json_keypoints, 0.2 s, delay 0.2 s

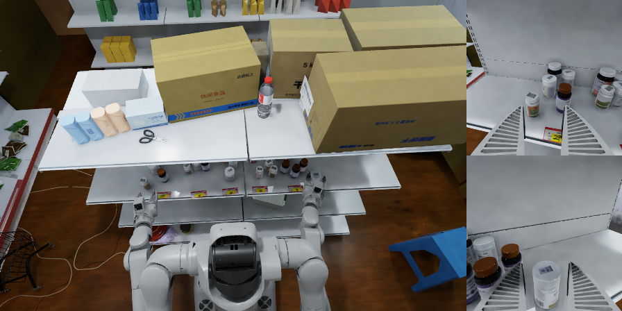R 462 -463 111, 85 -39 -34, -42 -91 0, 71. L 382 416 164, 86 19 -47, 21 -98 0, 62. Camera -159 4 1304, 55 -2 -84, -5 -100 -1
{"right": {"points": [359.9, -416.4, 152.1, 481.4, -421.9, 110.8, 443.3, -504.8, 110.8]}, "left": {"points": [278.6, 393.6, 219.9, 391.0, 376.0, 163.6, 373.5, 456.5, 163.8]}}

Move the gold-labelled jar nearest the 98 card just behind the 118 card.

{"right": {"points": [376.8, -426.3, 133.6, 498.5, -431.4, 92.2, 459.8, -515.6, 92.6]}, "left": {"points": [278.5, 394.0, 219.7, 391.0, 376.4, 163.8, 373.5, 456.7, 163.8]}}
